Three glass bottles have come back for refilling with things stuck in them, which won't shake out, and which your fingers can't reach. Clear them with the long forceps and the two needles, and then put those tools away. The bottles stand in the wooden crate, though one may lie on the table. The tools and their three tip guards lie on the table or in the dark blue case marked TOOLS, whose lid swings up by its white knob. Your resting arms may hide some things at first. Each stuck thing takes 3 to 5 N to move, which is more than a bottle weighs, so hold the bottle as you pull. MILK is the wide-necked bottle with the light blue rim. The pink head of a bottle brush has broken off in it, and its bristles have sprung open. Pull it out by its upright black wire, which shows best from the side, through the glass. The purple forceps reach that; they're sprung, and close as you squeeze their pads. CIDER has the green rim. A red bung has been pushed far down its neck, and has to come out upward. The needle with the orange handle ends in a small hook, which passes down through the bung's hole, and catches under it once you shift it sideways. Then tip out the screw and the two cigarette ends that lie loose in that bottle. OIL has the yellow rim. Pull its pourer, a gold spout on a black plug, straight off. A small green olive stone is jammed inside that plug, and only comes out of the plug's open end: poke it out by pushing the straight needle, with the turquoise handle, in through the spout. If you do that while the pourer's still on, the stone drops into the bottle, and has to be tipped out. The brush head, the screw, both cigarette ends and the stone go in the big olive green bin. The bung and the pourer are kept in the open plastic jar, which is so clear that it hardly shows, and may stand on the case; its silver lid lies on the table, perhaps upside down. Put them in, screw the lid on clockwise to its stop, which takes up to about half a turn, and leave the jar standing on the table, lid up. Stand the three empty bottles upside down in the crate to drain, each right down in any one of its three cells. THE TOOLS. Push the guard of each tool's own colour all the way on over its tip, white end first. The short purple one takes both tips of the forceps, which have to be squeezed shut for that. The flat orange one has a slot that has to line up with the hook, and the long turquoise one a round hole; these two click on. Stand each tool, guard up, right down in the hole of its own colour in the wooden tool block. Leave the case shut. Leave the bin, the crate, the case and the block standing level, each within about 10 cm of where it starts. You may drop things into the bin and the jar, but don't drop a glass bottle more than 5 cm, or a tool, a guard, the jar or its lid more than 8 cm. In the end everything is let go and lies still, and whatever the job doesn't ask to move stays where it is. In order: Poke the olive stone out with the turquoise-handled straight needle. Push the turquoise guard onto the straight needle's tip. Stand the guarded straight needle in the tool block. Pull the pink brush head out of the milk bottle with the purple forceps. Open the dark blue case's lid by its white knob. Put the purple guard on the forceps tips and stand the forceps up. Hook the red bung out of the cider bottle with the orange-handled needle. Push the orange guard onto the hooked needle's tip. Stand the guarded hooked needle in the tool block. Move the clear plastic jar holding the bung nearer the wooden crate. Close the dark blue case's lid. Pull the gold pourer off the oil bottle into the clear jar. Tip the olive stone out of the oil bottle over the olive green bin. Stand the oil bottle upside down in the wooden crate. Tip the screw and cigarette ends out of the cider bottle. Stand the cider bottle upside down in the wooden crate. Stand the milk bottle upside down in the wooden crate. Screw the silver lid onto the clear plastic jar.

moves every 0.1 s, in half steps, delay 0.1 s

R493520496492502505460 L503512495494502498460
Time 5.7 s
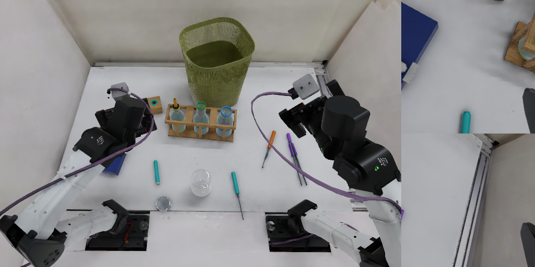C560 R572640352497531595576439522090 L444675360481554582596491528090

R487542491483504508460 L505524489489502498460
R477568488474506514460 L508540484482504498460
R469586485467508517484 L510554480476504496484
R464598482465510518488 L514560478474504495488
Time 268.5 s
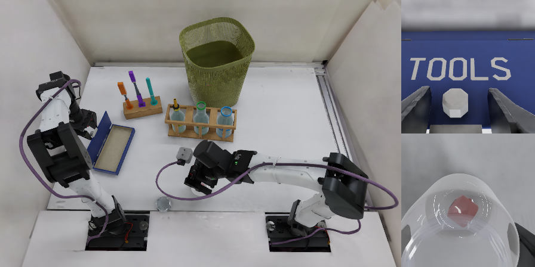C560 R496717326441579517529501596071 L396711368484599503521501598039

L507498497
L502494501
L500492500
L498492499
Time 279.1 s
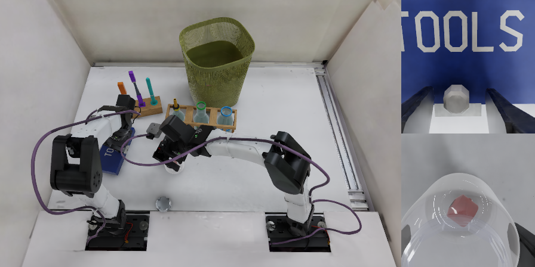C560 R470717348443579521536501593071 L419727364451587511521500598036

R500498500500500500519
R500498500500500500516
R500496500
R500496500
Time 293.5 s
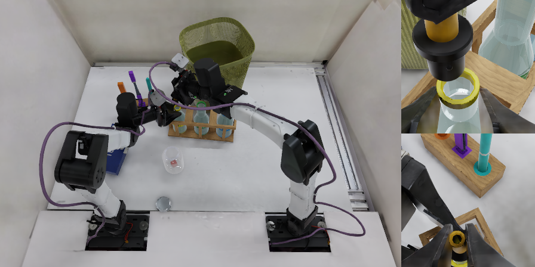C560 R473676391420536548552501586011 L479701391588511547547500412026

R501454496507498507490 L496500502
R501468496504498505490 L496500502
R501486496 L496500502
hold
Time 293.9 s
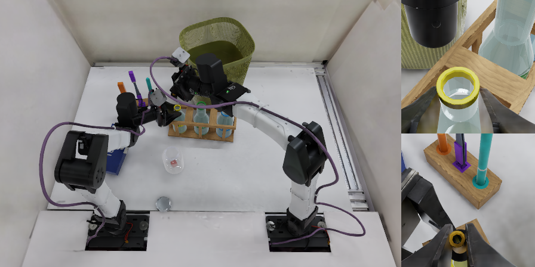C560 R473669391418531548551500586011 L479701391588511547547500412026

R497512501 L496500502
R497512501
R499512502
R499512502
R499512502
R499512502
R499512502
R499510502
R499510502
R499510502
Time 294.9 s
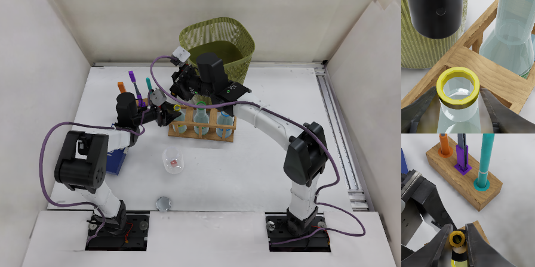C560 R473669391418531548551500586011 L478701391587511547548500412026

R499510502
R499510502
R499510502
R499510502
R499510502
R499508502
R500504500
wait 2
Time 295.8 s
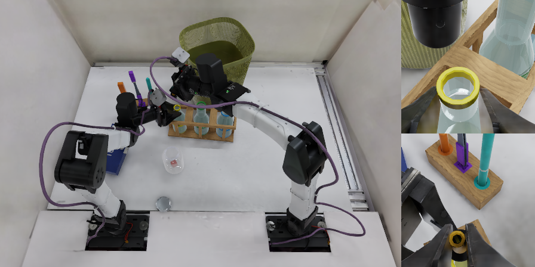C560 R473670391418532548551501586011 L478701391587511547548500412026

hold
R517502492502502497490
R531504485502502494490
R541506462503502492490
R546490444507500493490
R541470426511498498490
R533460419513498502490
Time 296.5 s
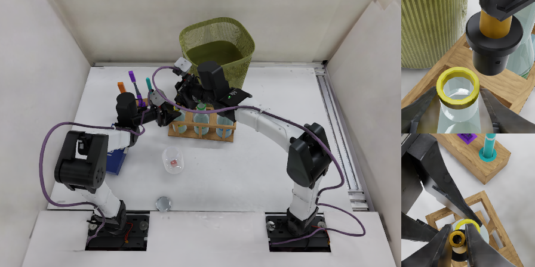C560 R479677385420539546550501586011 L478701391587511547548500412026

R514472409511496505490
R500490405510494507490
R495490435510498507490
R492492440509500508490
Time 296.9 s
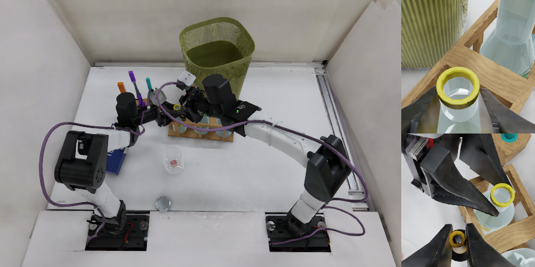C560 R480680370419541542546499589011 L478701391587511547548500412026

R490486441508502513490
R492482450508502513490
R489480440507500514490
R485476445508500517490
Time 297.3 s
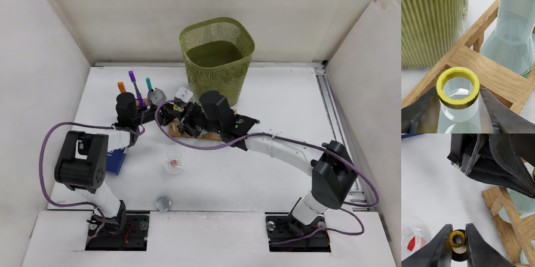C560 R478683362418541541544499590011 L478701391587511548548500412026

R490480453506502516490
R487482454506502516490
R488476464506502516490
R490476467506504516490
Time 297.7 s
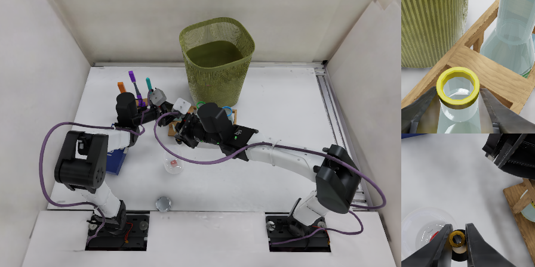C560 R477686354417539539542500591011 L478701391587511548548500412026

R492474471506502516490
R494468480506504516490
R496468483505504515490
R495468485506504513490
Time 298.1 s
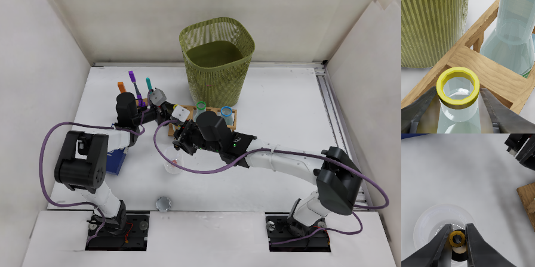C560 R475688350416538539542500591011 L478701391587511548548500412026

R498470482506504513490
R496474481506502513490
R497474479504502512490
R498472484504502512490
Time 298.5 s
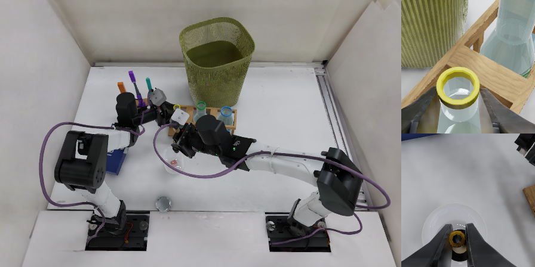C560 R475689348415537538541500591011 L478701391587511548548500412026

R499468490504504512490
R502468494504504512490
R502468497504504512490
R501468496505504510490
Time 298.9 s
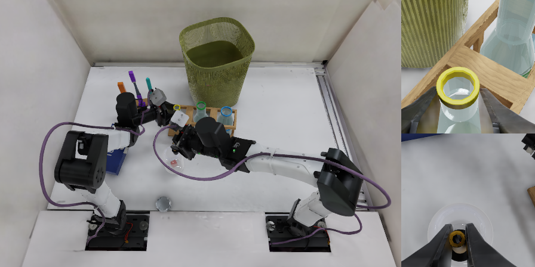C560 R474689347415537538541501591011 L478701391587511548548500412026

R501470496505504510490
R499470497505502510490
R500478500505502508490
R501492503
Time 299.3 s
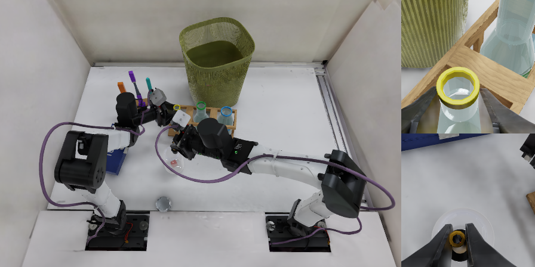C560 R474684346414532540542501591011 L478701391587511548548500412026

R499504502
R500510500
R500508500
R500508500
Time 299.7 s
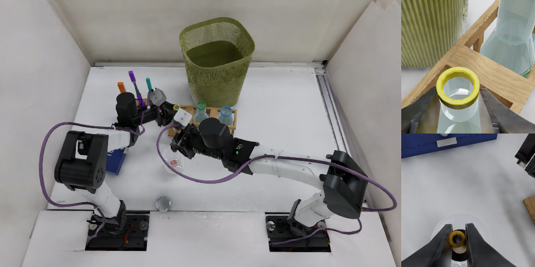C560 R475684346414531541543500590011 L478701391587511548548500412026

R498508499
R498508499
R500508500
R500508500
R499508497
R498506499
R498506499
R500506500
R500506500
R500506500
R500506500
R500504500
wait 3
R496502502
R491502503
R484506506
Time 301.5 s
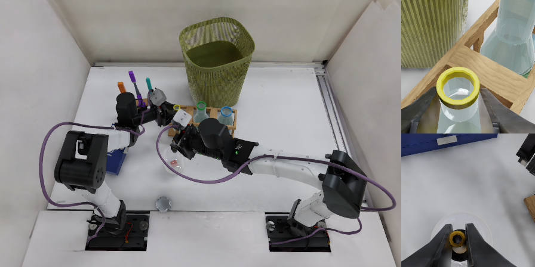C560 R474685346414532540543501590011 L478701391587511548548500412026

R478506507
R476506508
R473502509503500507490
R476502511505500510490
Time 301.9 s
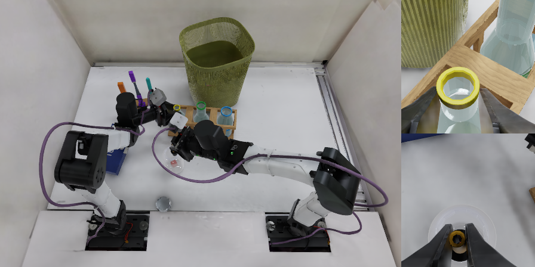C560 R473692347416537539542501591011 L478701391587511548548500412026

R480504509505500510490
R486508507505500510490
R492512505503500509490
R492510505505500508490
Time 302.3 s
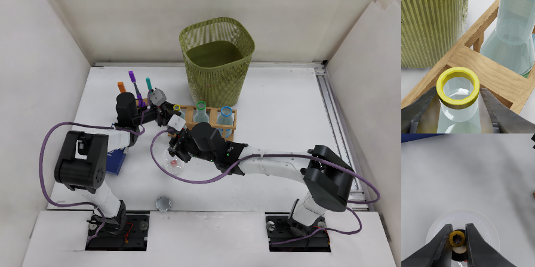C560 R471696347415535539542501591011 L478701391587511548548500412026

R492504505505500508490
R492500505505502508490
R492500505505502508490
R493498503505500508490
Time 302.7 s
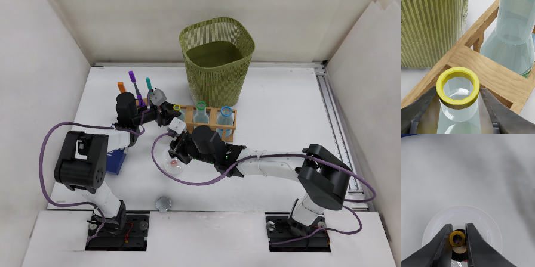C560 R471699347415535539542501591011 L478701391587511548548500412026

R493498503503500507490
R495498504503500507490
R495494504503500507490
R495492504503500507490
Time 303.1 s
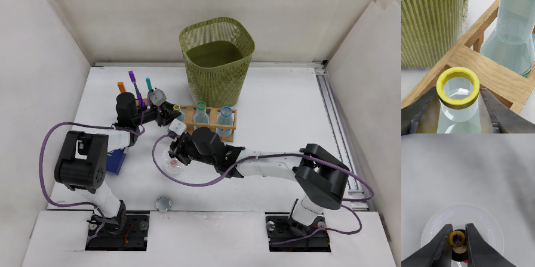C560 R471700347415534539542501591011 L478701391587511548548500412026

R495490504503502507490
R495488504503502507490
R495490504503502507490
R496492502
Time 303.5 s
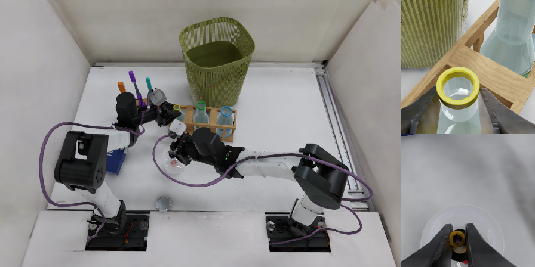C560 R471700348414533540542501591011 L478701391587511548548500412026

R496492502
R498494503
R499496502
hold
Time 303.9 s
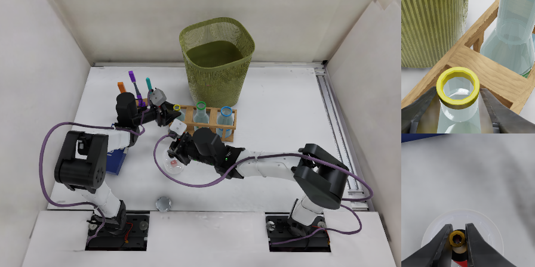C560 R470699348414531540542501591011 L478701391587511548548500412026

hold
hold
hold
R500502500499500497518
R500502500499500497518
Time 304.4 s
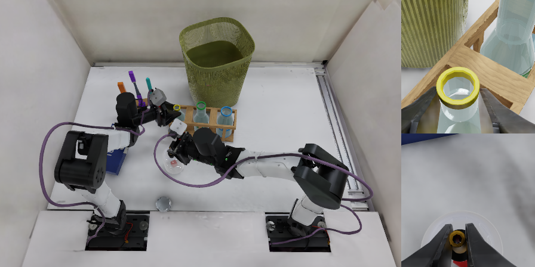C560 R470699348414531541543501590019 L478701391587511548548500412026

R500502500499500497517
hold
hold
hold
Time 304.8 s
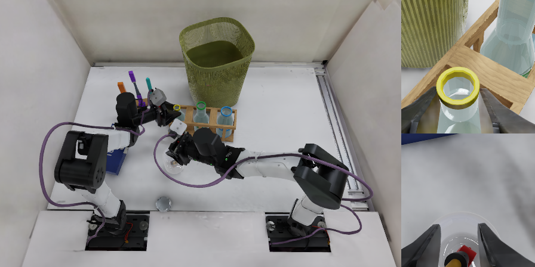C560 R470699348414531541543501590028 L478701391587511548548500412026

hold
hold
R499496502
R497492501
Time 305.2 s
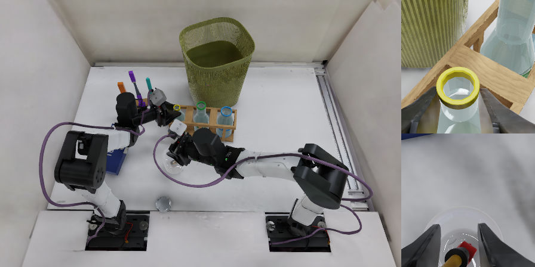C560 R471700348415533540543501590028 L478701391587511548548500412026

R496490502
R496490502
R497492501
R500496500
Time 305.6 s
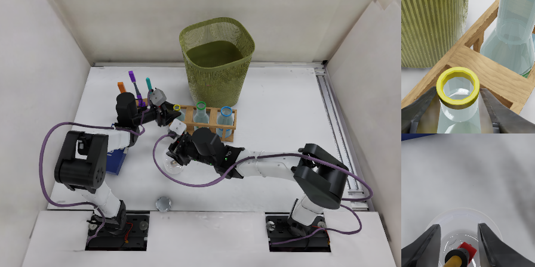C560 R470699348414532540543501590028 L478701391587511548548500412026

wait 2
L500498500
R500496500 L501496498497500501490
R503490499 L501486498496500499490
R503484499498500499500 L499478497494500501490
R503468499 L502458494493502500490
R502452501 L504438493493504500490
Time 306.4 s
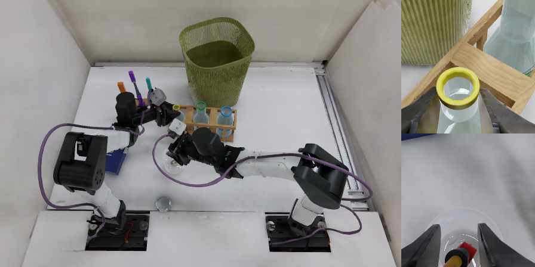C560 R470699348415534540543501590028 L477701391585515551551499414026

R505434510496508514500 L509408494493506496490
R511422517492516523500 L513380492497510493490
R518418524484524535540 L515350491502512489490
R520414532480532542540 L518326490509514487490
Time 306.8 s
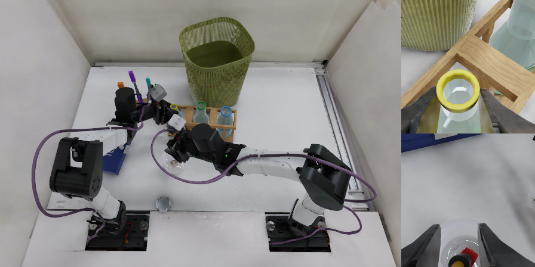C560 R470693348415531542546506589038 L475697391582522552554495416026

R523414539475536550540 L520310491514514485490
R527414544473540556523 L521312490515514484490
R532418550470544561519 L514326493505506474490
R538424548469544563509 L507338497496498466490
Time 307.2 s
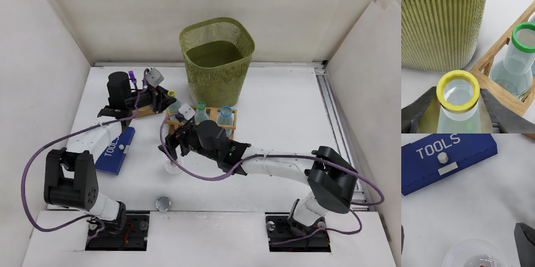C560 R471683353417518553556527578089 L475679393582519554556497417026

R540428548466544566500 L501346503487488454490
R542428549465544568500 L497346505484482444490
R544430550467544569500 L497350505480480435490
R545432548469542570500 L497346505482478429490
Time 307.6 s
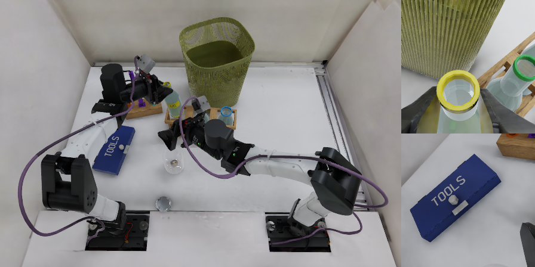C560 R474675358426507567559554560089 L471672396575517564566476429026

R545436548470542569500 L495344508484478423490
R548440548470540569500 L494346506485476421490
R547440549471540570500 L492352502485478416490
R547442549473538568500 L492360497485478416490
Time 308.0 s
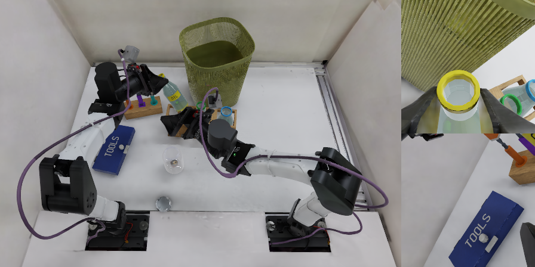C560 R478668364438497579549577541089 L467666401563511577569447451026

R546442554474538569500 L491368496486478412490
R547444557476538570500 L490380493482478410490
R543440562478538571500 L489390491483480408490
R541442562480538571500 L492394487485482409490
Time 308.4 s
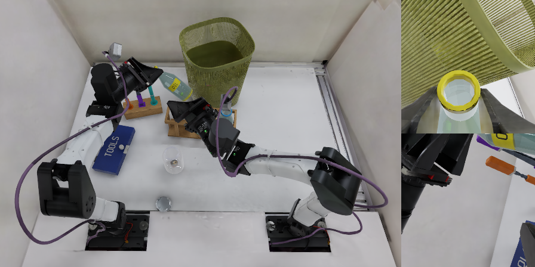C560 R482660370455491589528593524089 L463661403548507587555420476026

R539448561484536566500 L495394482488484411490
R540454559484534561500 L497394479492488416490
R537462553487530553500 L503394478498492422490
R535466549491526547500 L506400476500496431490
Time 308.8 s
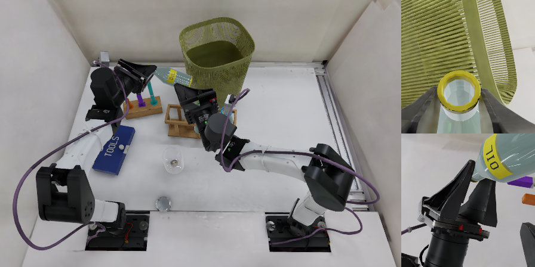C560 R486653377472487595503599514089 L458659404534507594532405496026

R528480535494518532500 L514408475506504447490
R520492525495512518500 L520414477512510460490
R515500517496508509500 L525418476517514470490
R510502514498504506500 L530418476519516474490
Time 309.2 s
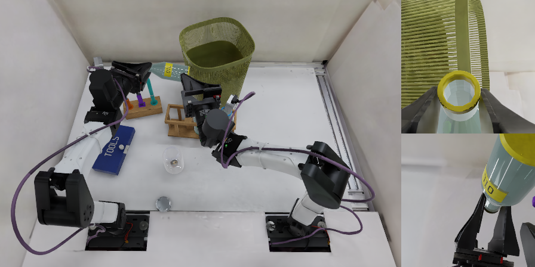C560 R488650380481486597491599512089 L456658404528508596519402503026

R508504513 L531418475520518477490
R507506512 L531416475521518478490
R505506510 L530418476522518481490
R502504508 L528426480521516483490
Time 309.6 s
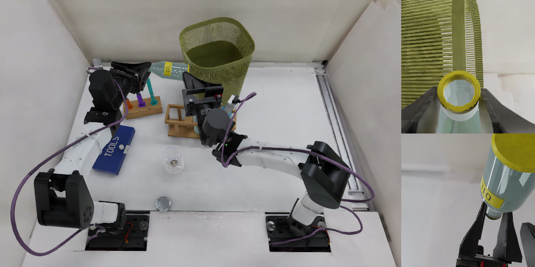C560 R490650381482486598490599512089 L456655403529506596514401502026

R498504503 L523438486519514489490
L517456492514510493490
L508470498509504497490
R498496499 L502478501507500500490
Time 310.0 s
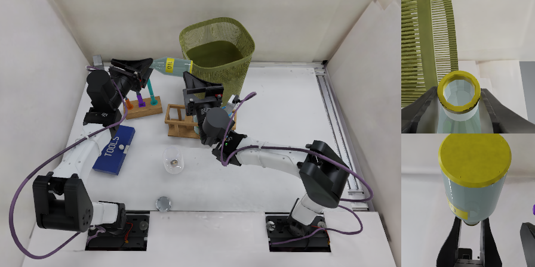C560 R490651382483487598490599512089 L459649401535498594509401495026

L498486503
L497492505
L497500505
L497506505
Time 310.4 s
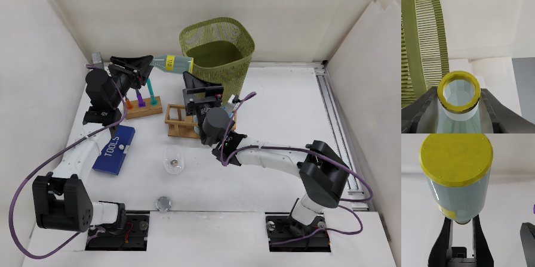C560 R489651381482487598490599512089 L459646401535495593508401492026

L498508503
L498510503
L498510503
L498508503
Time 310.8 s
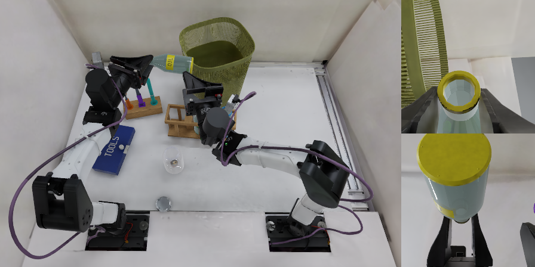C560 R489650381482487597490599512089 L460646401536495593508401492026

L498508503
L498508503
L498508503
L499508502
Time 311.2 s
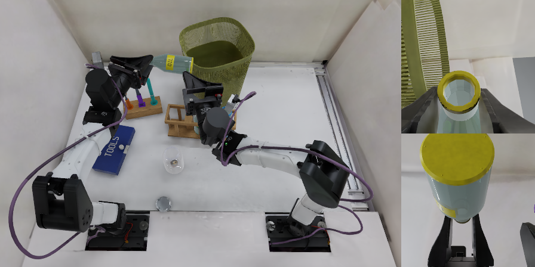C560 R489650381482487597490599512089 L459647401535495593509401491026

L499508502
L499508502
L499508502
R500498512501498498500 L500506500
R496496524501496498500 L500506500
R493494548503490499500 L500504500
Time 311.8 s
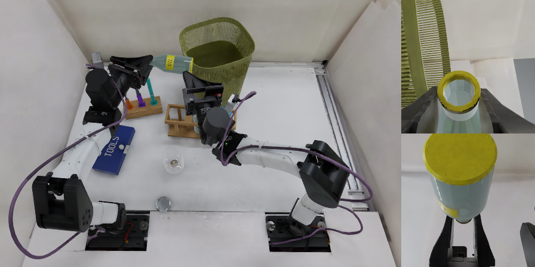C560 R490649383482486597489599513089 L459647401535496594509401492026

R488500559501486498500
R482514550501486496500
R477522542499484494500
R473520530498484496500
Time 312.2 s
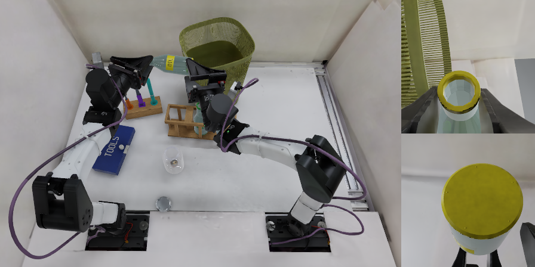C560 R491647392480483596488598515089 L459647401535496594509401492026

R476514530498484496500
R480512527498486496500
R486514525498488496500
R486516522497490498500
